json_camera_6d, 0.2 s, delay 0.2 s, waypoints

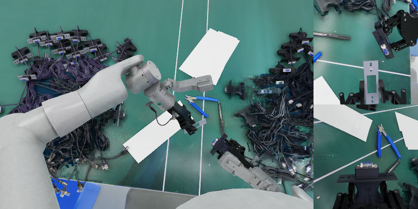R 228 146 792, -39 -44 81, 54 -82 -18, 40. L 118 68 771, 62 54 57, 5 70 -71, 22. Camera 879, 0 -40 -92
{"right": {"position": [0.228, 0.146, 0.792], "rotation": [-0.745, -0.362, -0.560, 0.537, -0.823, -0.183], "gripper": 0.040}, "left": {"position": [0.118, 0.068, 0.771], "rotation": [0.786, -0.468, -0.404, 0.048, 0.698, -0.714], "gripper": 0.022}}

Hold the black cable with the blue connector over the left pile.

{"right": {"position": [0.208, 0.122, 0.791], "rotation": [-0.664, -0.326, -0.673, 0.645, -0.705, -0.295], "gripper": 0.000}, "left": {"position": [0.146, 0.079, 0.752], "rotation": [0.661, -0.683, -0.311, 0.214, 0.569, -0.794], "gripper": 0.011}}
